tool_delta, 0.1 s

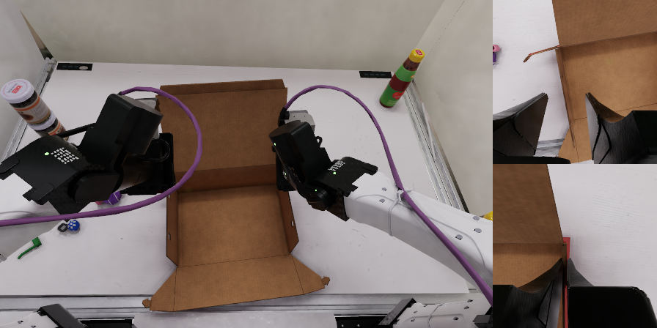R 110 600 332, -10 72 69, 99 1 12, 5. L -144 520 269, 12 80 59, 99 -14 -2, 46. Camera 702, 3 86 51, 100 -4 0

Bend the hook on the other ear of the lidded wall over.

R500503500498500501495 L491472520503494495469
